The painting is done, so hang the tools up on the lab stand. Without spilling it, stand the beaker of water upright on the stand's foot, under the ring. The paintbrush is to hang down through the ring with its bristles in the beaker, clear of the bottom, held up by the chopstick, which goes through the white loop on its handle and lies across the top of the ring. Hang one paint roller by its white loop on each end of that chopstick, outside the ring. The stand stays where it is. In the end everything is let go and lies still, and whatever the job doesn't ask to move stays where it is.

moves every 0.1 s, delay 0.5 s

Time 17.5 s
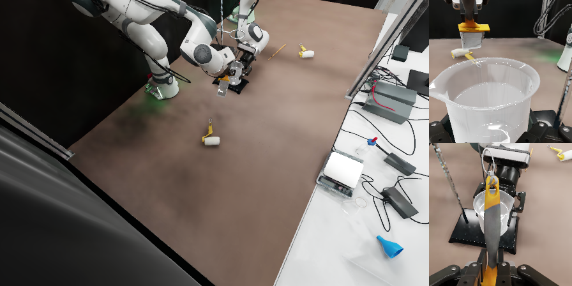C557 R507669475528574562592499460017e390559462 L515697504438529427424499564084e549601639

R499502499 L501502501
R499502499 L501502501
R499502499 L501502501
L501502501
L501502501
L501502501
L501502501
L501502501
L501502501
L501502501
L501502501
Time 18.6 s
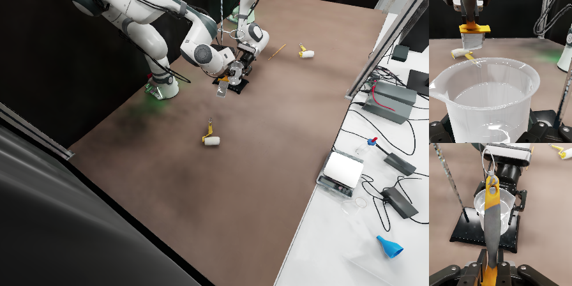C557 R507670475527574561592500460017e391558462 L515697504438529427424499564084e549601639

L501502501500501499514
L501502501
L501502501
L501502501
hold
L499494499
L498492499
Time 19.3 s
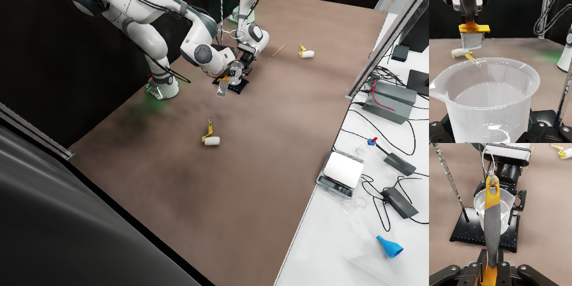C557 R507670475527574561592500460017e391558462 L515697504438529427424499564085e549601639

L498493500
L499494501
L499495501
L499496502
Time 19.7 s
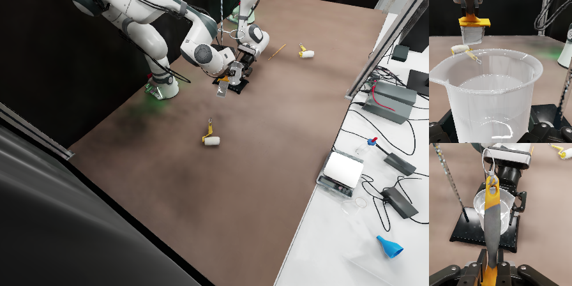C557 R507670475527574561592500460017e391558462 L516700504438530427424499565088e549602639

R504494509502500499490 L503496508
R508488518504500498490 L507497514
R512481527506500498490 L512497520
R514477533507500497490 L516498527
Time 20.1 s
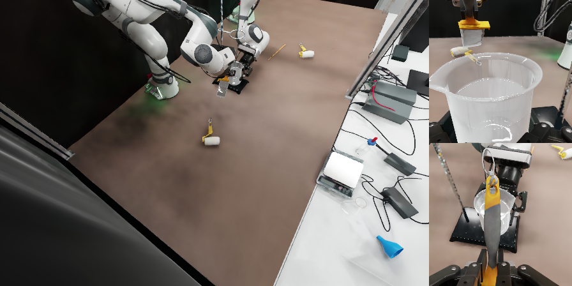C557 R507670475527574561592500460017e391558462 L516699503438530427424500565088e549602639

R513474533508501496490 L524493535
R513473531509501496490 L530489541501500500500
R511473527509502496490 L532486543
R511472526510503495490 L534483546506500496500
R511471526511503495490 L533482548509500493500
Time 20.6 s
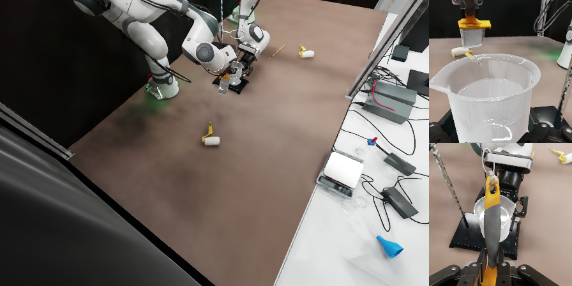C557 R508669478527573563592500461017e391558462 L516698504438530427424501565088e549601639

R511471526511503495490 L531481548512500492500
R511472526513503495490e481522472 L531481548515499490500
R510472525513503494490e482524469 L532482549517498489500
R509474521513504494490 L528484545516498490500
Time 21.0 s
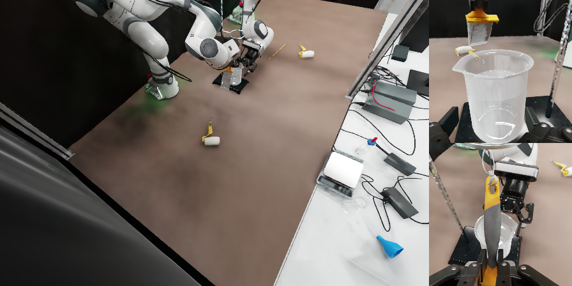C557 R512664487527569567593500463017e392558461 L525697512438530427424501565088e553594642

R509475519514504494490 L528485545516498490500
R508476519514504494490 L528487546517498489500
R507479518514503494490 L527489544516497490500
R506481516513503494490 L528489545515497490500
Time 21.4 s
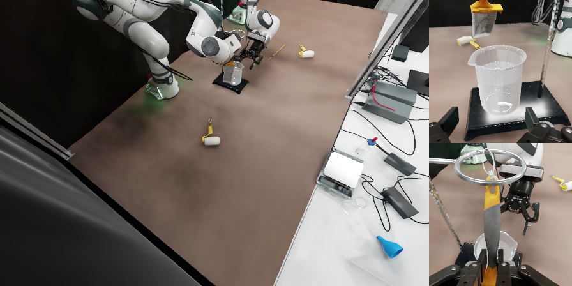C557 R515658494529563572593500463017e391560458 L534692522441543432425502566088e554582649

R506482515513503493490 L530490546514497491500
R505483514512502493490 L532491548514497491500
R503486511510502493490 L525493540511497494500
R503487510510502493490 L525494540510497495491
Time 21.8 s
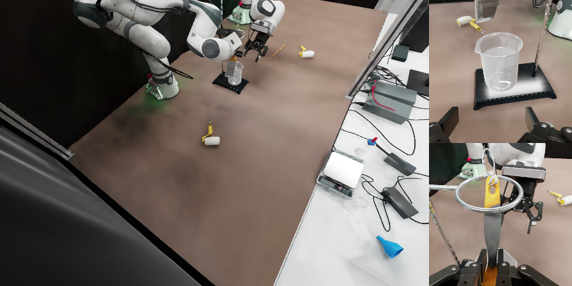C557 R517653499531554578593501462017e390564453 L543687532447559439426502567088e554573657

R502488510511502493490 L526497541509497495492
R502488511512502493490 L531498544510497494492
R501490510511502494490 L524497538508497495500
R501490510511502494490 L525497539507497496492
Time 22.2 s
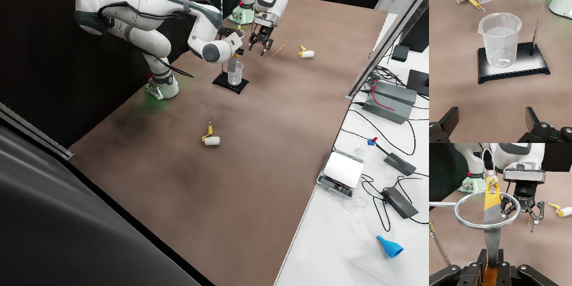C557 R519650502533546582592502461017e390567448 L552684541455572448426502567088e554566664

R501489510511502493490 L526498540507497497492
R501489510512502493490 L530500543507497497492
R501490510510502494490 L524499537506497498500
R501491510511502494490 L524499538505497498492
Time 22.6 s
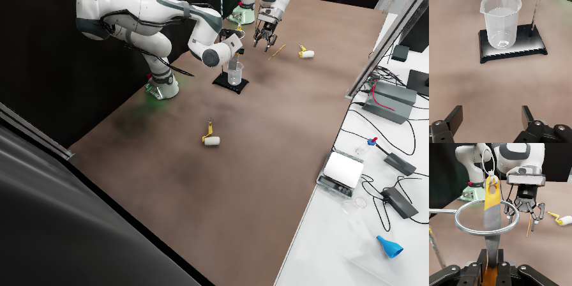C557 R520648504535539585592501461017e390570445 L561683550460579454426501567079e556562669

R501490511511501494490 L524499539505497499492
R500490512512501494490 L528499542506497499492
R500491511511501495490 L523499536505497499500
R500490511511501495490 L524498537505497500492
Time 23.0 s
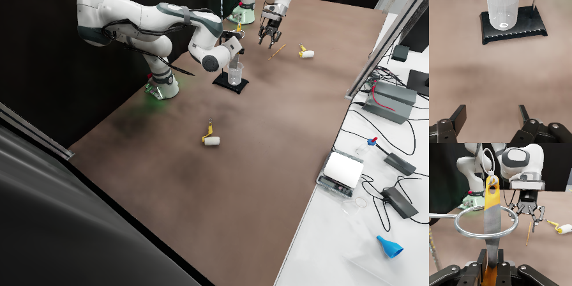C557 R520647504537531588592501461017e390573441 L570684559464583458426502567071e557559673

R501489511512502494490 L525498539505497500492
R501489511512502494490 L529499542505497500492
R500490511511501495490 L522498536504497501500
R500490511510501495490 L522497537504498501492
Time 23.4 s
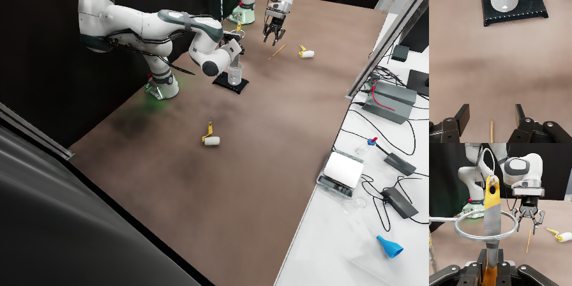C557 R521646505537525589592501461017e390577438 L578684566467586461426502567063e559557677

R500490511510501495490 L523497539504498500492
R501490511511501495490 L527498542505498500492
R500491511510501496490 L521497536504497501500
R500491510509501496490 L521497536504497501492
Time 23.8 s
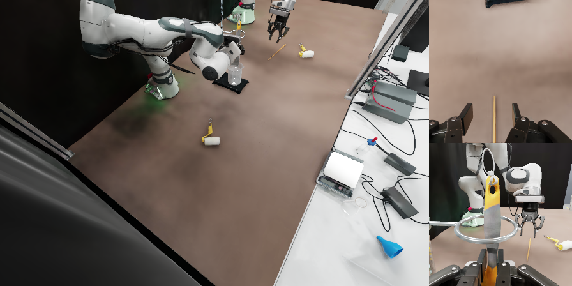C557 R521645506539516591592501461017e390581434 L588685576472589465425502566055e561555681

R500491510509501496490 L522497537504497501492
R500491510508501496490 L525498540505497500493
R500492510507501497490 L519498535504497501500
R500493509506500497490 L520501535504497501493
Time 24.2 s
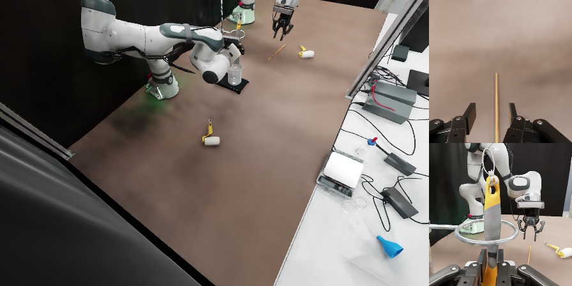C557 R522644507539510591592500461017e390585431 L597686585475591468425503567047e563554684

R500494509505500498490 L520505536504498501492
R500494509505500498490 L524509538505498500492
R499495509504500498490 L518508532504498500500
R499495508504501498490 L513515525504499500500
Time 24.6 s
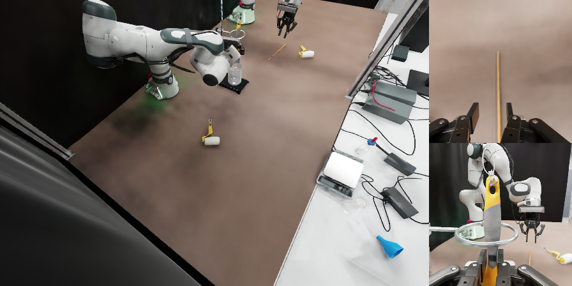C557 R522643508540505592592500460017e390588429 L606687593478593472425502566039e565553687

R499496506503501499490 L507520519503499499500
R497497504 L506525516504500499500e505505488
R497499503 L508527514504499498500e506507484
R497501501 L509526511503499498500
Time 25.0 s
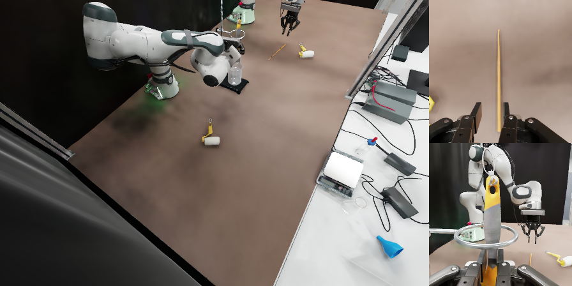C557 R522643509539503592592500461017e391590428 L614689602481595476424501565032e567553689

R497502499 L508521509503499498500
R498502499 L505518506
R498502498 L503516504
R498502499 L503515502
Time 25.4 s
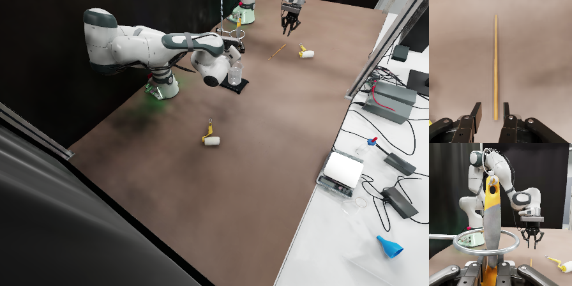C557 R522641510540499592592501460017e390593426 L616693606481596478424500565032e568553688

R498502499 L503516502501499499500
R498502500 L504516501
R499502500 L503515500
R499502501 L504512499
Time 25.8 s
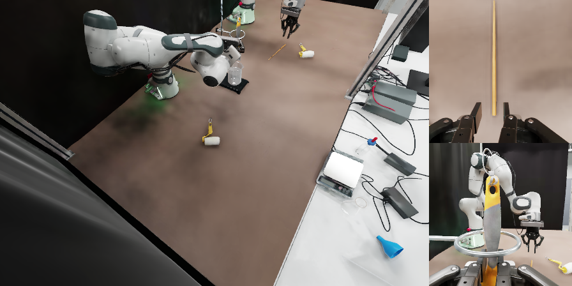C557 R522641510540499592592501460017e390594425 L617698609483597481425499566032e569555685

R499502501 L504509499
R499502501 L504506498
R499503500 L505505498
R499503500 L504505498
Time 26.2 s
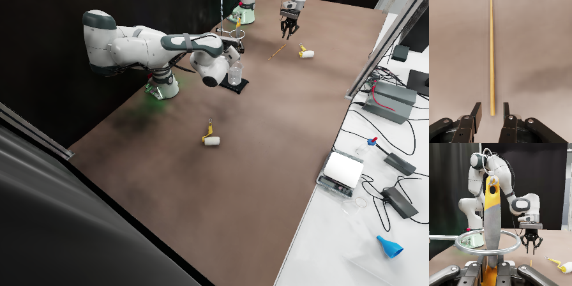C557 R522641510541499591591501459017e389594425 L617700609484597483425499567032e569555683

R499503500 L504505498
R499503500 L504505498
R500502500 L503504498
L502502498
